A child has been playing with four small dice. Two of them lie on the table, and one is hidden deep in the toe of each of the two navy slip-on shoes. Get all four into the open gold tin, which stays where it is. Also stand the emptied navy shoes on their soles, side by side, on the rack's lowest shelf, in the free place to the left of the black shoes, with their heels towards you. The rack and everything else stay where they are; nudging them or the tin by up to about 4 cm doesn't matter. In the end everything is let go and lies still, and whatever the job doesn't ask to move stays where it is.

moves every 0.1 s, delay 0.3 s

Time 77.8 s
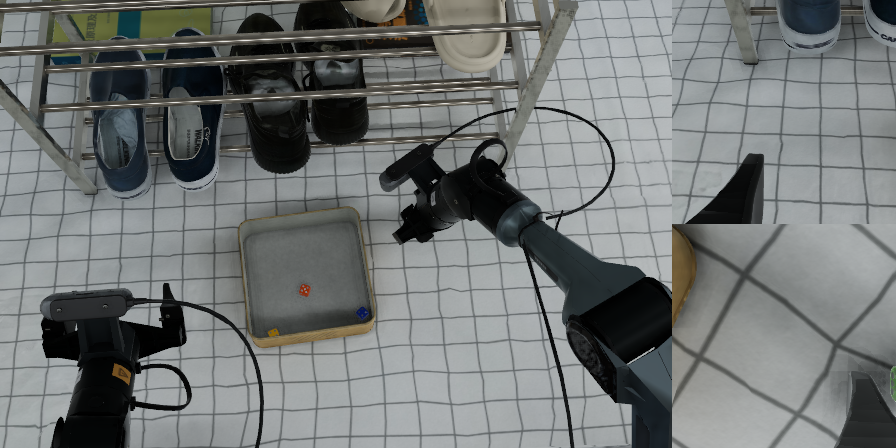C569 R533753350486597520581500559037 L437706307487560579599508510099

R498500501500500500463
R499500500500500500479
R499500499500500500489
R499500499500500500489
R500500499500500500489
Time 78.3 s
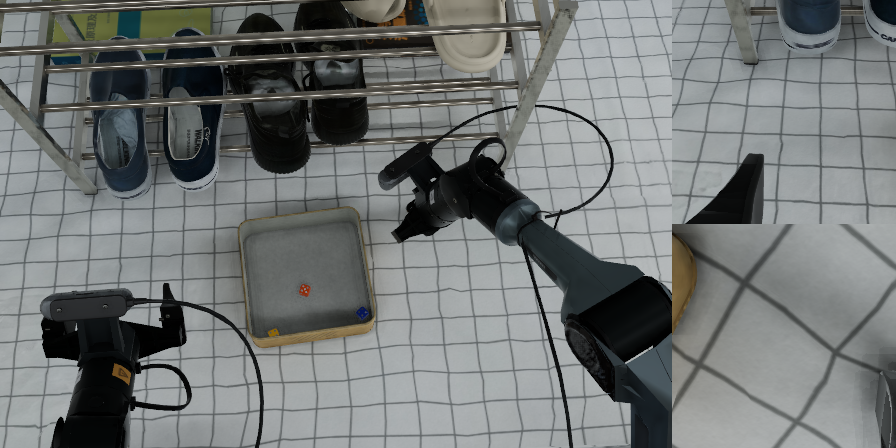C569 R533753351486597520580499560013 L437706307487560579599508510099

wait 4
R500492498501500501490
R500483497502501502490
R493467487502502504490
R486454478502504506490
R471451472501503506490
R459453471501502505490
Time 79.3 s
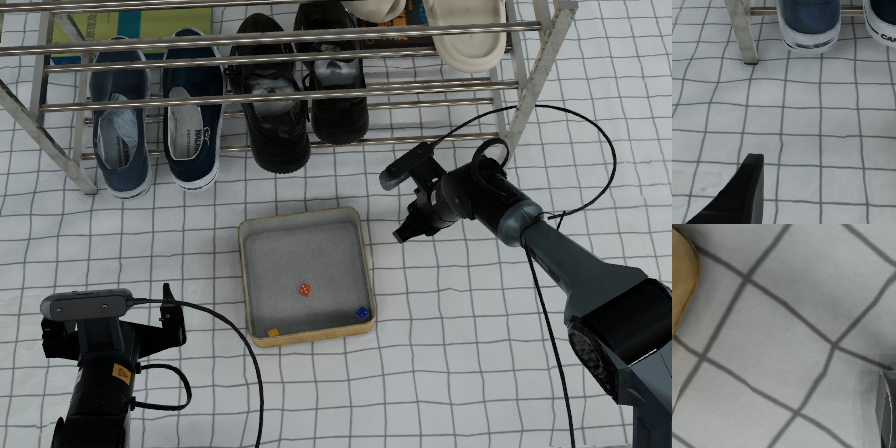C569 R533749350484596522580499559013 L437706307487560579599508510099

R447464474501500504490
R440471478502499503490
R439490482502498500490
R440510483500498497490
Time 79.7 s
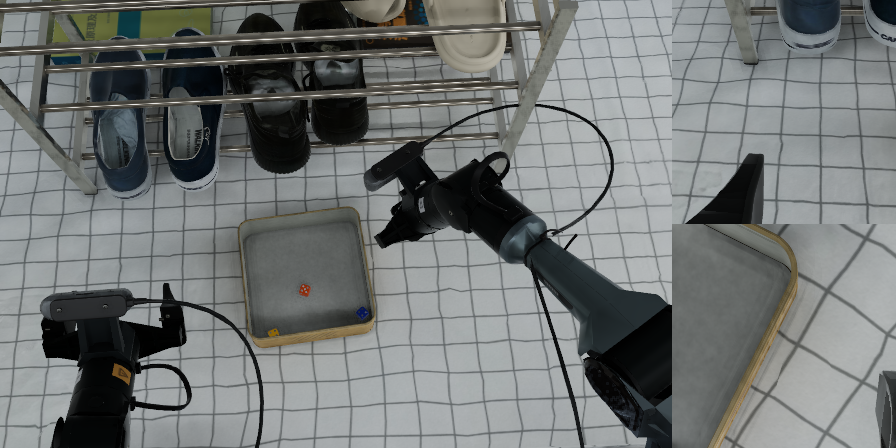C569 R520734342478595524582504558013 L437706307487560579599508510099

R451532486498499494490
R460545488498500492490
R477543493498501492490
R489536497498501493490
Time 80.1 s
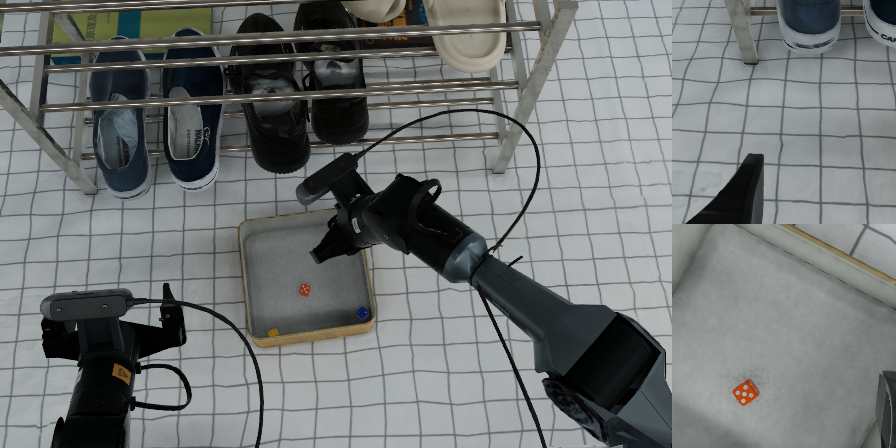C569 R499734336477594525580503560013 L437706307487560579599508510099

R498524501498501495490
R501515502499500497490
R501507502
R501502502
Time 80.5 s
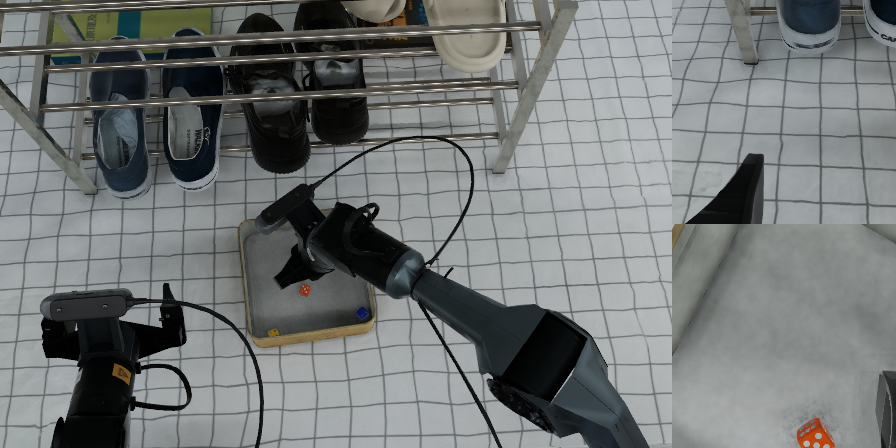C569 R492748333484596521580500560013 L437706307487560579599508510099

R501500502
R501500503
R501500503
R501499502
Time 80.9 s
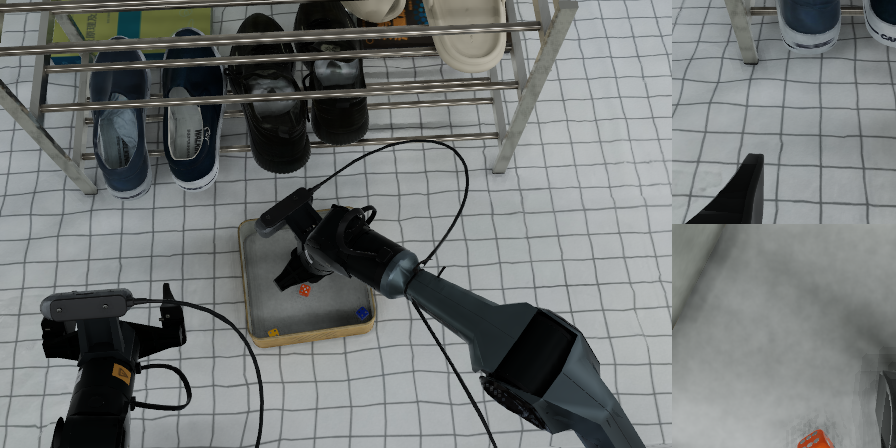C569 R492750333485597520580499560013 L437706307487560579599508510099

R501499502
R501499502
hold
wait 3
R501501500500501499517
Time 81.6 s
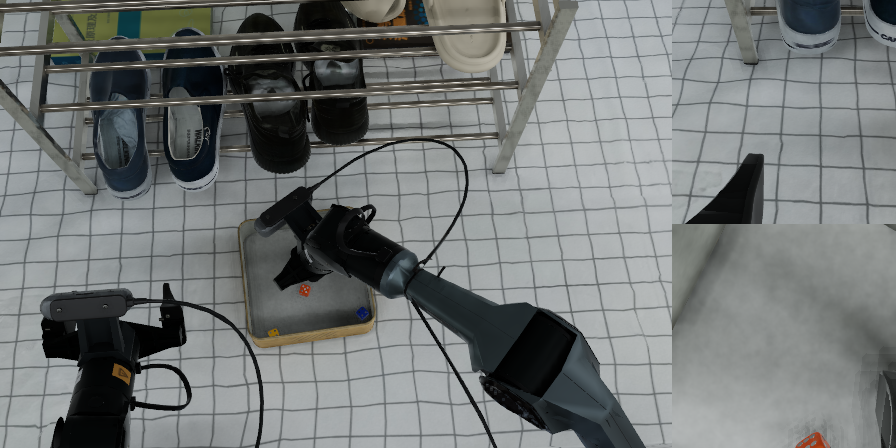C569 R492750333485597521579499561013 L437706307487560579599508510099

R501501500500501499517
R500500500500500499512
hold
hold
hold
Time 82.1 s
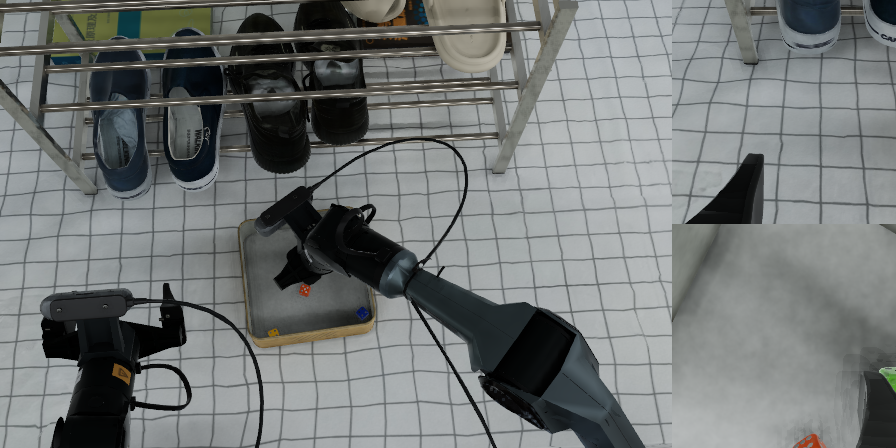C569 R493750334486597521580498560028 L437706307487560579599508510099

R500489499501500502500
R499478499502500504500
R507460497504500506500
R513447496505501508500
R533447491505502508514
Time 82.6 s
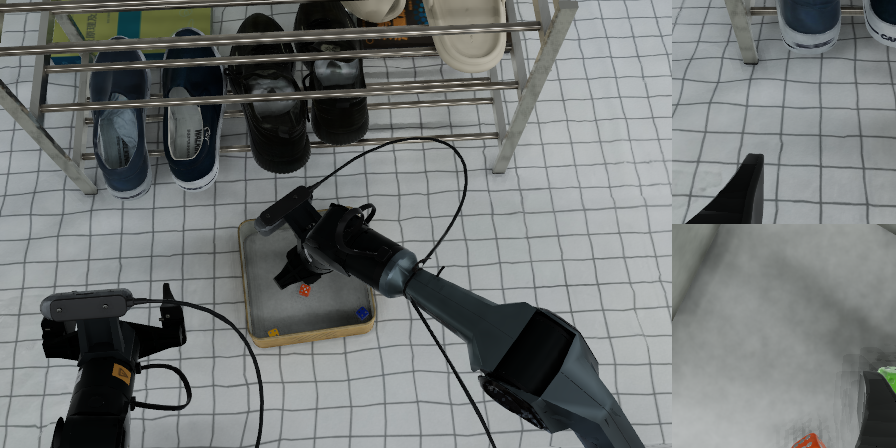C569 R493748334486597522580498560028 L437706307487560579599508510099

R550452488504504508514
R564462485504505507518
R569467483504505507512
R571471481505506508516
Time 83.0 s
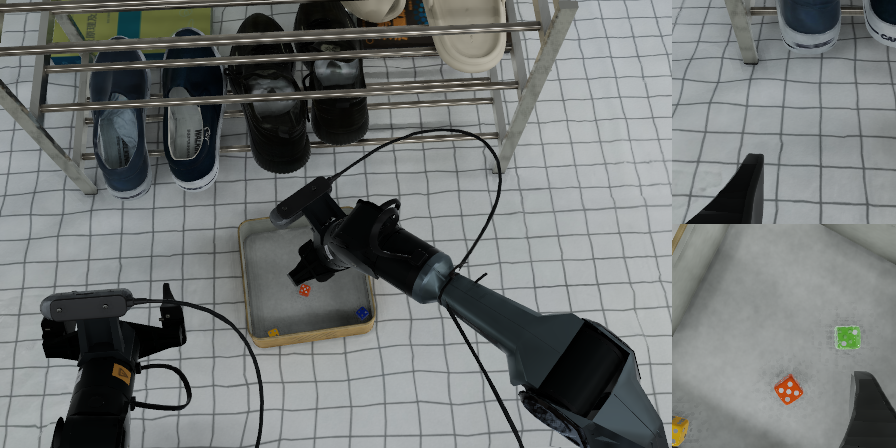C569 R502732330481594527581500559041 L437706307487560579599508510099

R572473480507506509511
R573476480509507509516
R573478479511508509511
R573481478514510509516
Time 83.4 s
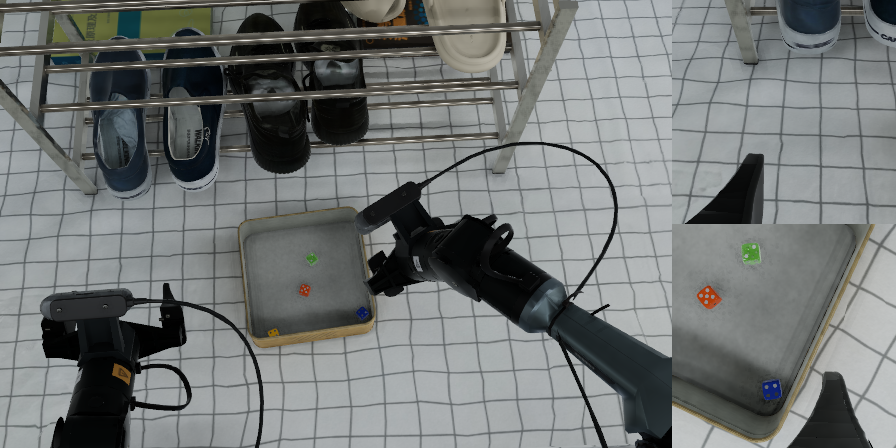C569 R527721324478592533585502553063 L437706307487560579599508510099

R573482477516511509511
R573483476519513508516
R572484475521514506511
R558488479519513505511
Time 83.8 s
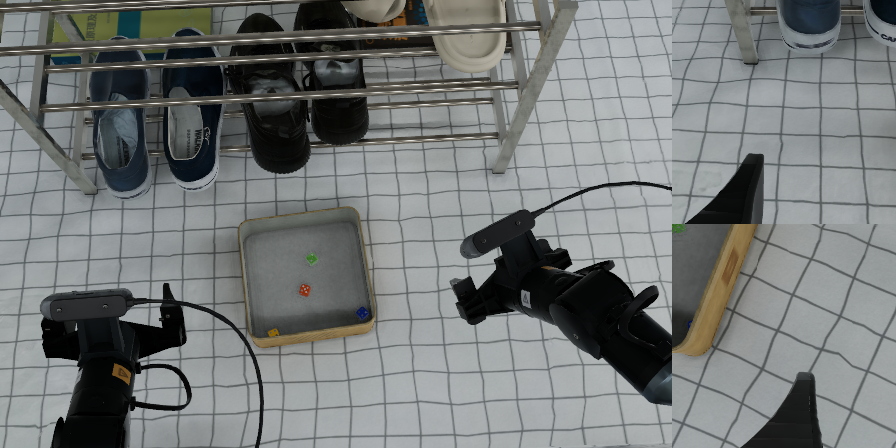C569 R554714315475584547590503543084 L437706307487560579599508510099

R545492484517511503506
R524495492511506502500
R509497497506502502500
R501497501503500502500
